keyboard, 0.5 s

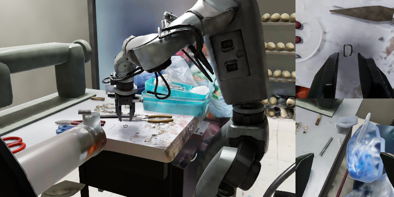R 58 92 1165, -81 59 1, 2 1 100, 82. L -64 281 764, -2 97 25, 100 0 7, 23. Camera 311, 0 28 96, 100 0 0

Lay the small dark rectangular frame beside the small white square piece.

L> f12
